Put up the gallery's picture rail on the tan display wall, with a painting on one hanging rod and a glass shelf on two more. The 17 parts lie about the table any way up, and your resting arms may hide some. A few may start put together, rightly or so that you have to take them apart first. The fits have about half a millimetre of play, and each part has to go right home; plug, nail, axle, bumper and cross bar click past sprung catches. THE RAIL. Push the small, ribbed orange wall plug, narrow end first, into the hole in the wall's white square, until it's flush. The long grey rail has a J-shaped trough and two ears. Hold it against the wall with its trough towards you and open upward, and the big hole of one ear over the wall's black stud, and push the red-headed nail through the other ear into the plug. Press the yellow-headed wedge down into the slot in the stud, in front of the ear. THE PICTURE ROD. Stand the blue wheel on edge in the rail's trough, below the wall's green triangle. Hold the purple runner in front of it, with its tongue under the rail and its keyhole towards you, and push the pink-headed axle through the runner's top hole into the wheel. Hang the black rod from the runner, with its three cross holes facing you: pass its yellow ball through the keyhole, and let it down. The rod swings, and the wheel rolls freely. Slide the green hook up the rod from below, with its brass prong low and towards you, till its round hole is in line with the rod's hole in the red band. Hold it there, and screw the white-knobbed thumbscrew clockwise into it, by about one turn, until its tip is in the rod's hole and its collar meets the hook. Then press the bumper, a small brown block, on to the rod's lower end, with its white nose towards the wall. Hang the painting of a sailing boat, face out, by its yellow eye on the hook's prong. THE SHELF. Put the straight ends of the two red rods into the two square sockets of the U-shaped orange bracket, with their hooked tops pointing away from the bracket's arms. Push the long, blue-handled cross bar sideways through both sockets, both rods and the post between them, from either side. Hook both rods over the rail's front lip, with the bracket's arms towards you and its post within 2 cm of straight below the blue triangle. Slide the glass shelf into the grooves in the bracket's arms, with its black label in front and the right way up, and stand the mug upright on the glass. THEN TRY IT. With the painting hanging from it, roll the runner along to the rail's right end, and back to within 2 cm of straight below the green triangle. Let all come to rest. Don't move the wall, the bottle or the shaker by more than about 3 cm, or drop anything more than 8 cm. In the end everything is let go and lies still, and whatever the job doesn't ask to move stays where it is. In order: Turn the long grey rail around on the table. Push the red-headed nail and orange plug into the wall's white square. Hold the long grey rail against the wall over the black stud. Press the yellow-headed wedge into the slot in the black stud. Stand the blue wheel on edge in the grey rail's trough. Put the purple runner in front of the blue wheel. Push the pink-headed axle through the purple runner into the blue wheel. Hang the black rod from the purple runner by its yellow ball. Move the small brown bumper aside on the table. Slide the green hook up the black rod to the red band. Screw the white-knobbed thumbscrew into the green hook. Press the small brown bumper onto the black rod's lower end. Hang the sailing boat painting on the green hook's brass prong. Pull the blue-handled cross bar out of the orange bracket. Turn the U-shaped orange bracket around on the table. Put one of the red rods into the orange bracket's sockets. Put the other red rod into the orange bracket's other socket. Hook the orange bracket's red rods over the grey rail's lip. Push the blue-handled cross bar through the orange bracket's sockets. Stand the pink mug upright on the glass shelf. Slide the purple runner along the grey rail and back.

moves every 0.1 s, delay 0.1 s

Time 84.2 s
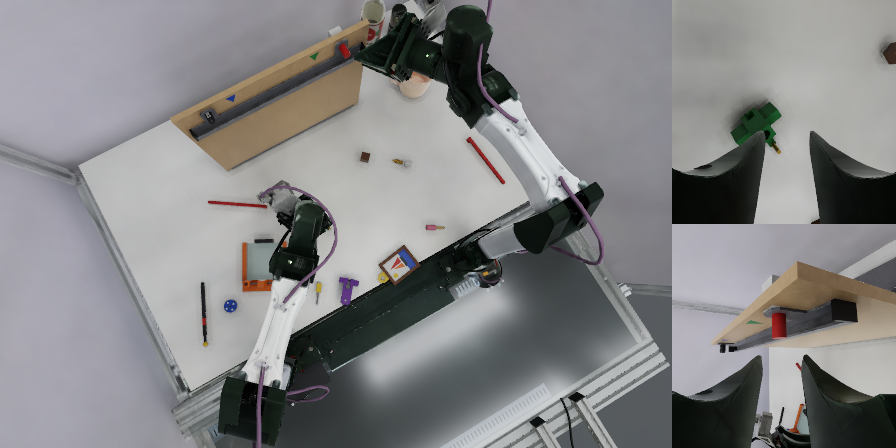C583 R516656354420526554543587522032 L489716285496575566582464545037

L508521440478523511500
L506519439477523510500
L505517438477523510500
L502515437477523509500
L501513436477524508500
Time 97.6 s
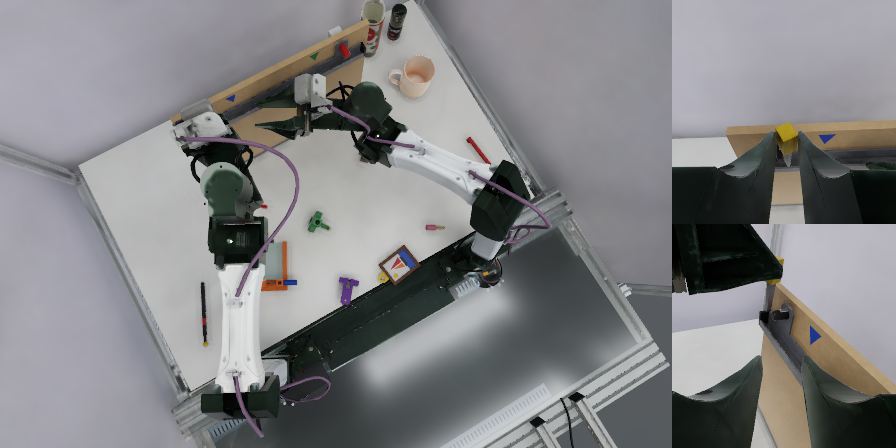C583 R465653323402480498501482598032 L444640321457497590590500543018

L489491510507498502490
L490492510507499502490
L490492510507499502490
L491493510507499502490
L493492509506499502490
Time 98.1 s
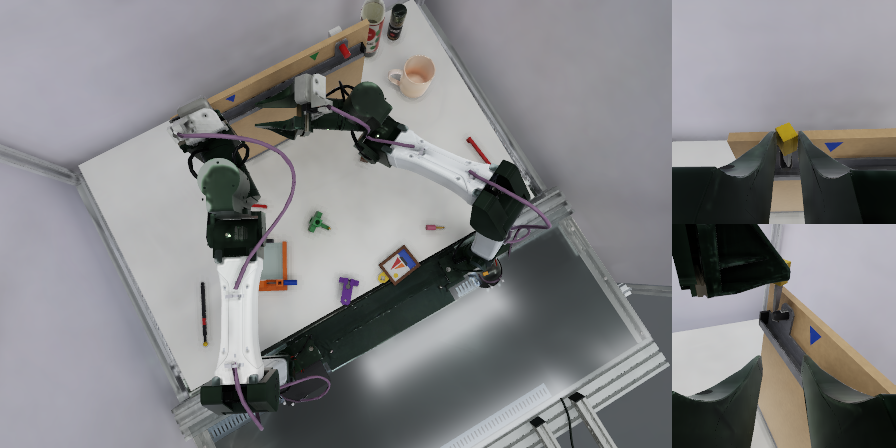C583 R465653323402480498501482598032 L442641323456495590590500544018

L495492508506500502490
L495490506506500502490
L495490505506500502490
L496490505505500502490
L496491506505500502490
L497491505505500502490
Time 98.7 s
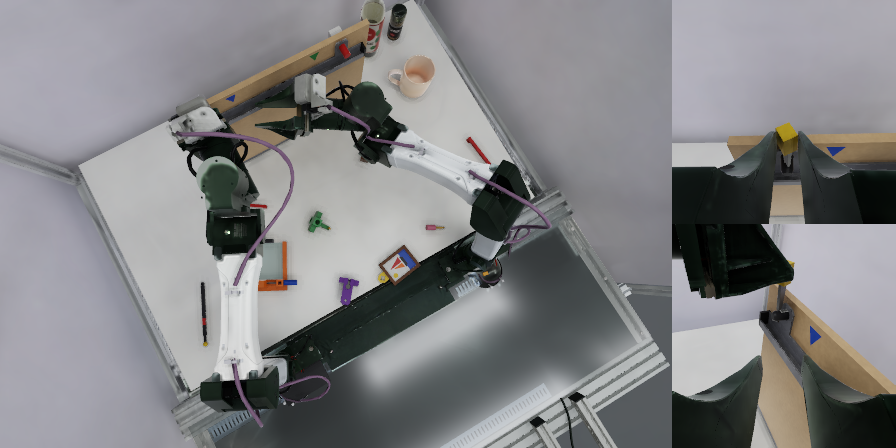C583 R465653323402480498501482598032 L441641324455494589589500545018

L498492504504500501490
L500494501503500501490
L500495500
L500498500
hold
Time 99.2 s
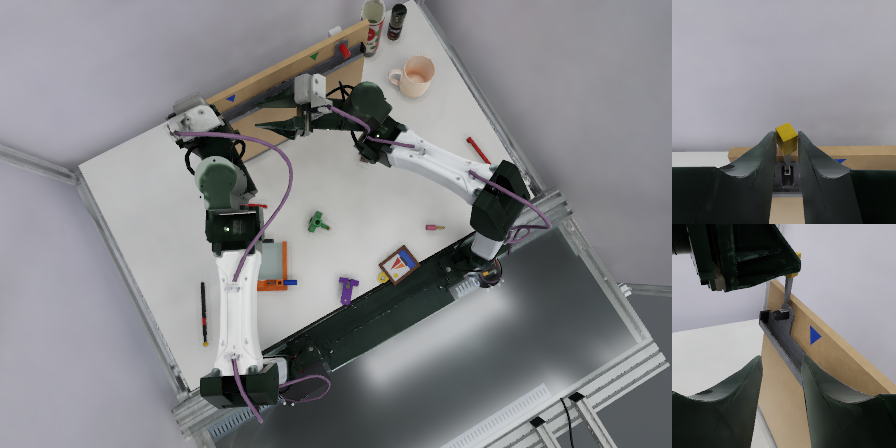C583 R465653323402480498501482598032 L440638325455489589589500545018

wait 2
L500503500
L499505501
L499507501500501500490
L498509502
L498509502
L499512502
L501514502
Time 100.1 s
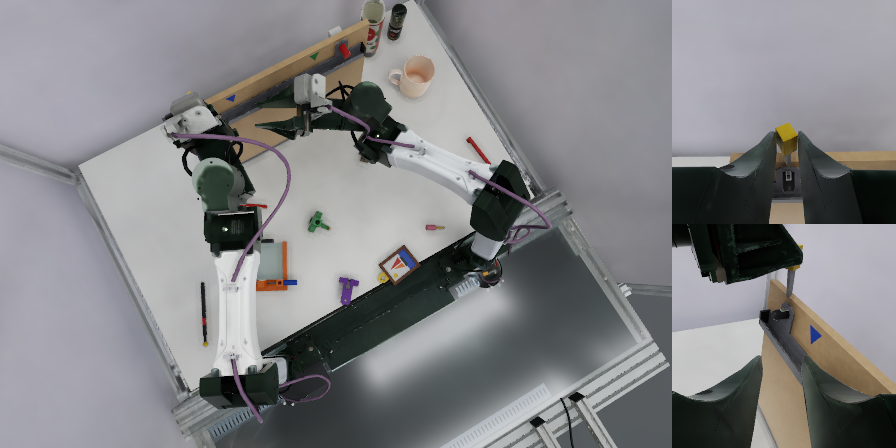C583 R465653323402480498501483598032 L440637325456487589590499544018

L501515502
L501515501
L501516502497500500490
L500515501
L501510501
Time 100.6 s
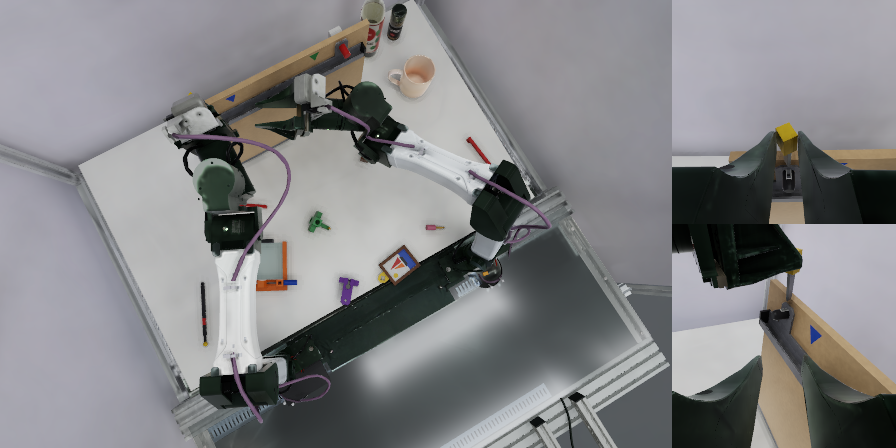C583 R465653323402480498501483598032 L440639325456488589590499544018

L501504501
L501502500
L501503500
L501503500
L501502500
L500503500
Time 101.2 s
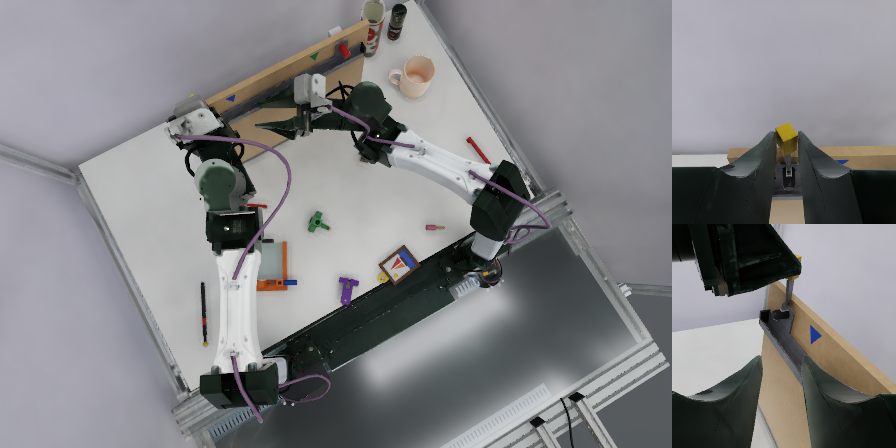C583 R465653323402480498501483598032 L440640325456488589590499544018

L501503500
L500502500
L500503500
L500503500
L500503500
L501503500
L502504500
L502505500
L502506500
L500507500
L500507499
L500508499
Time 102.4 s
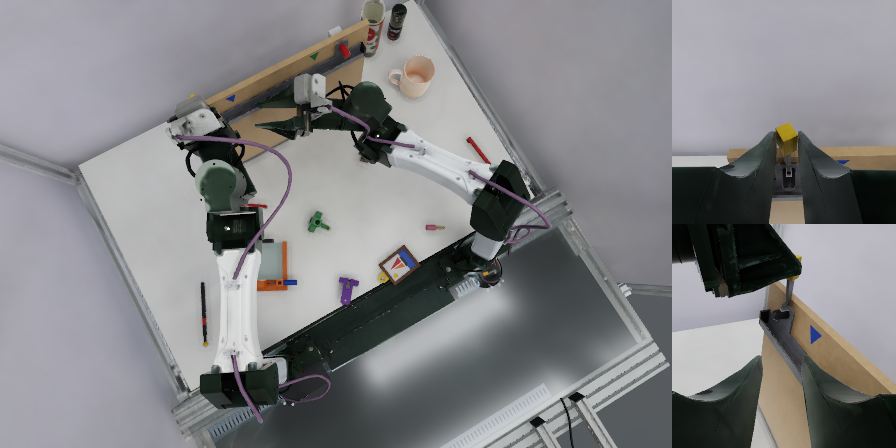C583 R465653323402480498501483598032 L440640325456487589590500544018

L501509499
L501510500
L501511500
L500512500497500499490
L500514500497500499490
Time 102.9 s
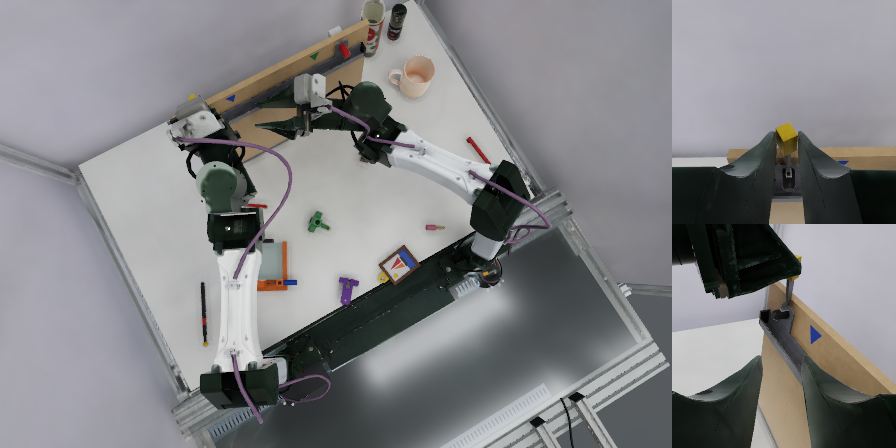C583 R465653323402480498501483598032 L440640325456486589590499544017

L500515500497500499490
L501516500496500499490
L501516500495500499490
L501516501495500499490
L501516501495500499490
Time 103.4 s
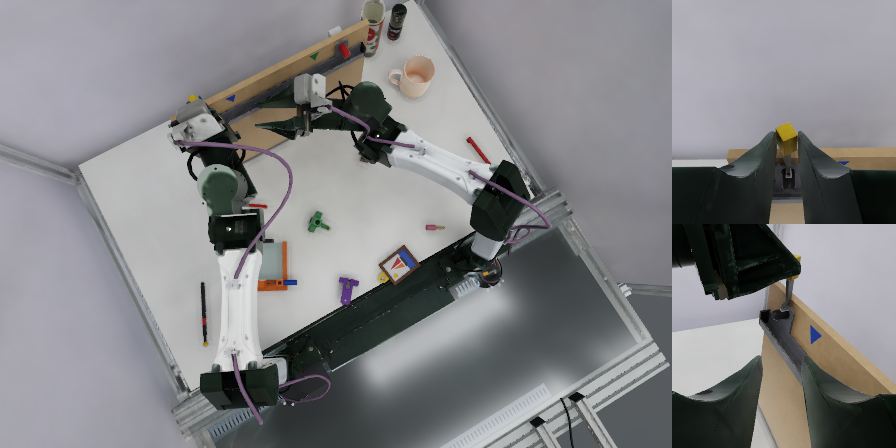C583 R465653323402480498501483598032 L440640325456484588590499544017

L501516501495500499490
L501516501494500499490
L500516501494500498490
L500515501494500498490
L500515500494500499490
L500514500495500499490
L500513500495500499490
L500513500495500499490
L500513501495500499490
